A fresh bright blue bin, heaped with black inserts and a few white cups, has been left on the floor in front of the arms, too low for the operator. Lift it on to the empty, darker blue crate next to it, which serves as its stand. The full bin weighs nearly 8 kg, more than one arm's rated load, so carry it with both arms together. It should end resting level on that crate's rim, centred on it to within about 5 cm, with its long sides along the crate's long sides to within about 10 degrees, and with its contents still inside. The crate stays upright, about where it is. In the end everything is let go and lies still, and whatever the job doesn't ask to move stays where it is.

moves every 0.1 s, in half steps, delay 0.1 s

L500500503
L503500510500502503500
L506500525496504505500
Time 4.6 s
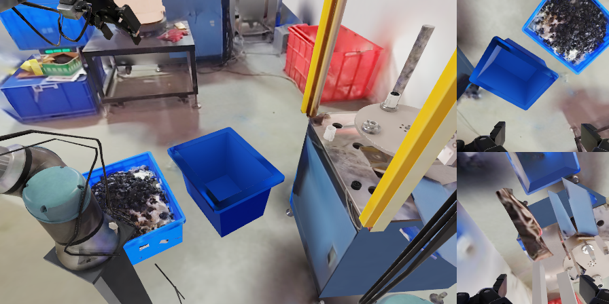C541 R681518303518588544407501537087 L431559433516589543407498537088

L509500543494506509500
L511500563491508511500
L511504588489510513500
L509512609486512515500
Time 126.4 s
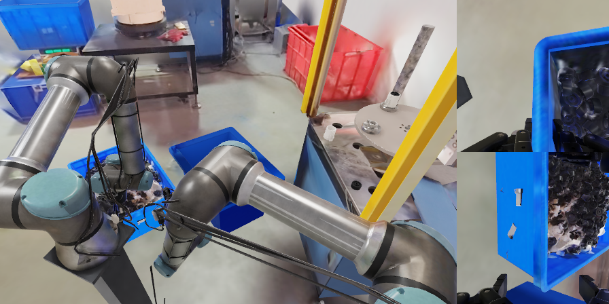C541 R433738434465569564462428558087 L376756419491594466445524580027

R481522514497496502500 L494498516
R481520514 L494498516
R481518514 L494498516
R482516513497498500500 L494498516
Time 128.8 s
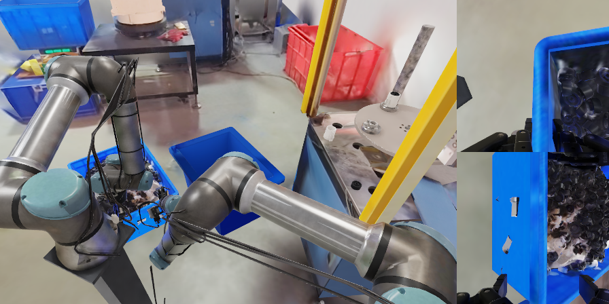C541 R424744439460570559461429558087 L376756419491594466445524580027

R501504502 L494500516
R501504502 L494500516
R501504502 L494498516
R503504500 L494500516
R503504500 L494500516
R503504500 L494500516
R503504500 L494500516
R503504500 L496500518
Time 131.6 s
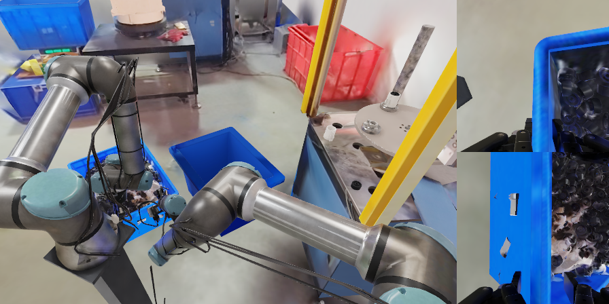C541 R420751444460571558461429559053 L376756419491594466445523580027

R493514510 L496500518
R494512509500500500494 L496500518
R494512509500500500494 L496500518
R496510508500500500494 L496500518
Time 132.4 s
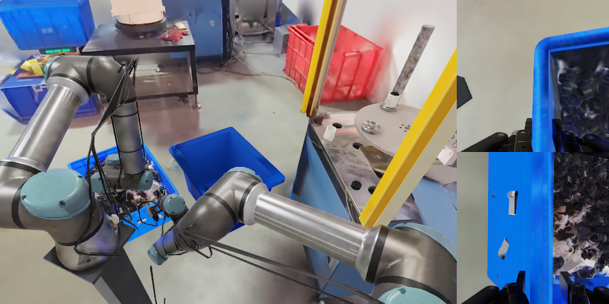C541 R419753447460571558461429559045 L376756419491594466445524580027

R496506505 L496500518
R498506504 L494500516
R498506504500500500495 L494500516
R498506504500500500495 L494500516
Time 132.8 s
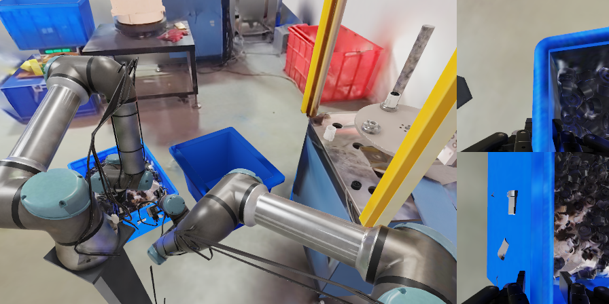C541 R418754447460571558461429559045 L376756419491594466445524580027

R496506505500500500495 L496500518
R496506505 L496500518
R498504504 L497500517
R498504504500500500495 L494500516
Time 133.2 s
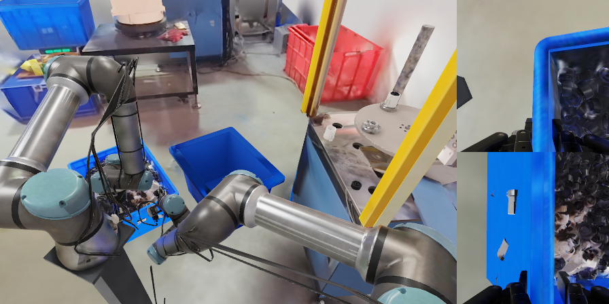C541 R418755448460571558461429559041 L376756419491594466445524580027

R500504503500500500495 L496500518
R500504503500500500492 L496500518
R498502501500500500492 L496500518
R498502501500500500491 L496500518
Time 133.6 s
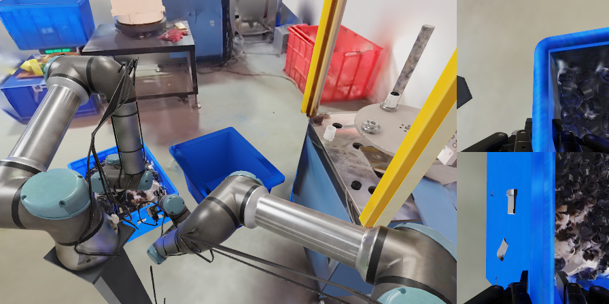C541 R418755448460571558461429559037 L376756419491594466445523580027

R498502501500500500493 L496500518
R500502500500500500492 L496500518
R500502500500500500493 L496500518
R500500500500500500469 L496500518
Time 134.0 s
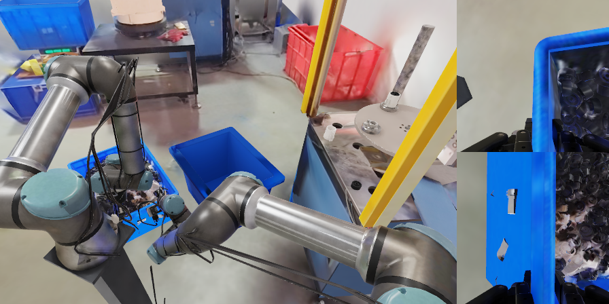C541 R418756448460571558461429559030 L376756419491594466445524580027

R498500501500500500470 L496500518
R498500501500500500470 L496500518
R498498501500500500470 L496500515
R500498500 L496500518
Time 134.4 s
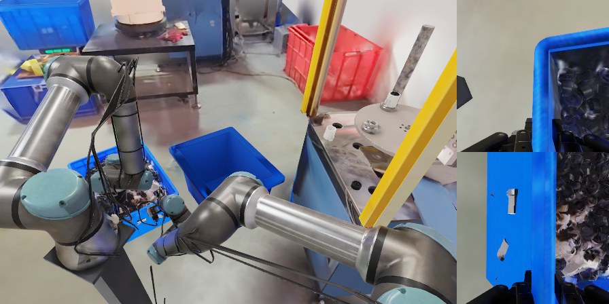C541 R418756448460571558461429559030 L376756419491594466445524580027

L494502516
L496500518
L497500517
L496500518
R498498501 L496500518
R498498501 L496500518
R498498501 L496500518
R500500500 L496502518
R500500500 L496500518
L496500518
L496500518
L496502518
L496502518
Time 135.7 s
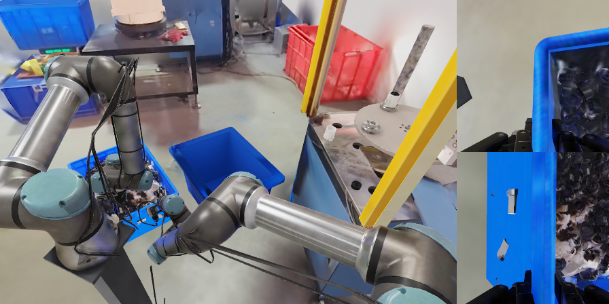C541 R418756448460571558461429559030 L376755419490594466445523580026

L496502518
L496502518
L496502518
L496502518
R498498501 L496502518
L496502518
R498496501 L496502518
R497494502 L496502518
R500500500 L500500500500500500490
hold
R505508497 L502498499
R505508497 L502496499
R505508497 L502494499
R505508497 L502494499
R503508498 L502494499
R503508498 L502496499
R503508498 L502496499
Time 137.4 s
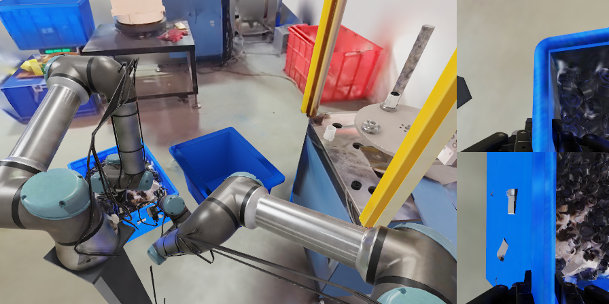C541 R418756448459571558461429559030 L376755419490594466445523580026

R505506497 L502496499
R505504494 L502496499
R505504497 L502496499
R502504499 L502496499
R500504500
R500504500
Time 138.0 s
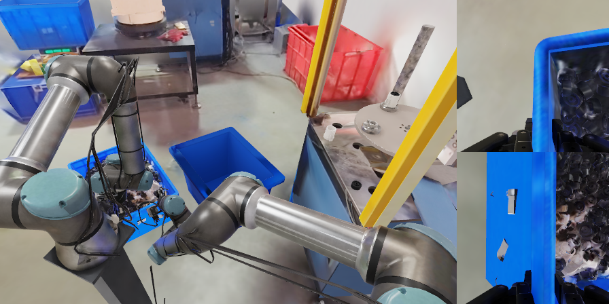C541 R418756448459571558461429559030 L376755419490594466445523580026

R500504500
R500504500
R500500500 L500500500
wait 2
R502498499
R503498498
R500498500
hold
R498498501
L500498500
L500496500
R498496501 L500496500
R500494500 L501496502
R500494497 L501496502
R498494501
R498494501
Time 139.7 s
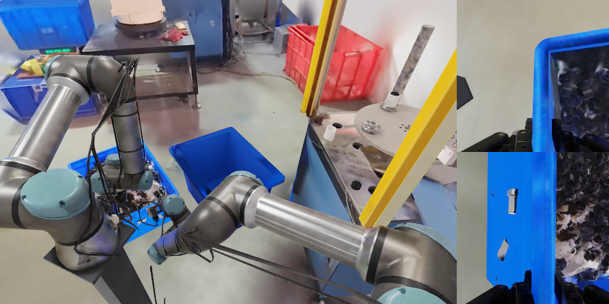C541 R418756448460571558460430559030 L376755418490593466445524580026

R498494501
R498494501
R498494501
R498494501
R497494502
R497494502
R497494502
R497494502
R497494502
R497494502
R497494502
R497494502
R497494502
R497494502
R497494502
R497494502
R497494502
R497494502
R497494502
R497494502
R497494502
R497494502
R497492502
R495490503
R495490503
R495488503
R494488505502500503490
R494486505
R492486506
R492486506
R492486506
R494486505
R494486505
R494486505
R494486505
R494486505
R494486505
R494486505
R494486505
R494486505
R494486505
R494486505
R492484506 L500500500
R492484506
R492482506
R490482507 L502500499
R490482507
R490480507 L500500497
R490480507
R489478508 L502500496
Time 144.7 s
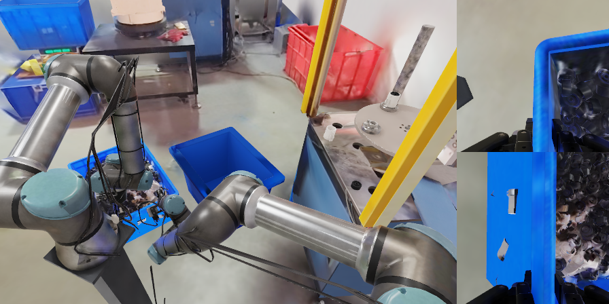C541 R418756448460571558460430559030 L376755419490594466445523580025

R489478508 L501500494
R489478508 L501500494
R487476509 L501500494
R487476509503500505490 L501500494
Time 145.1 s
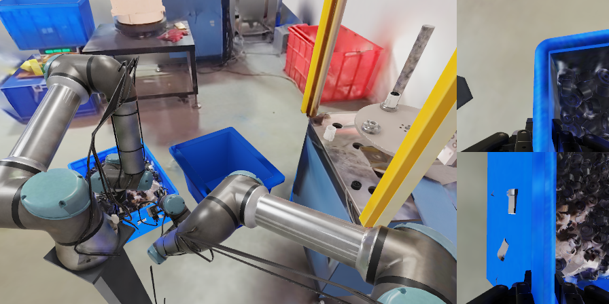C541 R418755448460571558460430559030 L376754419490594467445523580025

R487476509 L501500492
R487474509503500505490 L501500492
R485474510503500505490 L501500492497500500490
R485472510503500505490 L501502492
R485472510 L503502490
R485474510 L503502490
R485474510 L503502490
R485474510 L503502490
R485474510 L503502490
R485474510 L503502490
R484474509 L502502489
R486474508 L502502489
R486474508 L502502489
R486474508 L502502489
R484474509 L502502489
R484474509 L502502489
R484474509 L502502489
R484474509 L502502489
R484474509 L502502489
R484472509 L502502489
R484472509 L502502486
R484472509503500505490 L502502486
R484472509503500505490 L502502486494500499490
R484472509503500505490 L502502486
R484472509503500505490 L501502484
R484472509503500505490 L503502483
R483470510503500505490 L503504483
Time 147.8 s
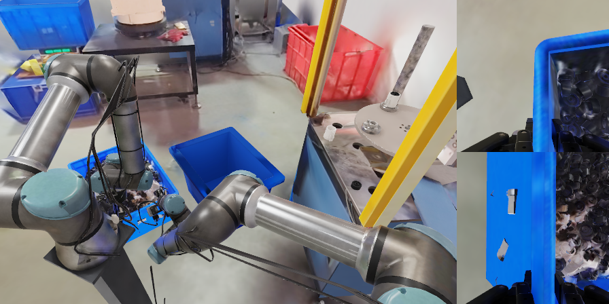C541 R418755448460571558461430559030 L376754419490594467445523580025

R484470512505500504490 L503504483
R484470512505500504490 L502504482
R484470512505500504490 L502504482
R484470512505500504490 L502504482
R484470512503500505490 L502504482
R484470512503500505490 L503504483
R484470512503500505490 L503504483
R484470512503500505490 L503504483
R484470512503500505490 L503504483
R484470512503500505490 L503504483
R484470512503500505490 L502504482
R484470512503500505490 L503504483
R484470512503500505490 L502504482
R484470512503500505490 L503504483
R484470512503500505490 L502504482
R484470512503500505490 L503504480
R484470509503500505490 L503504480
R484470509503500505490 L503504480
R484470509503500505490 L503504480
R486470508503500505490 L505504479
R486470508503500505490 L505504479
R486470508503500505490 L505504479
R486470508503500505490 L505504479
R486470508503500505490 L505504479
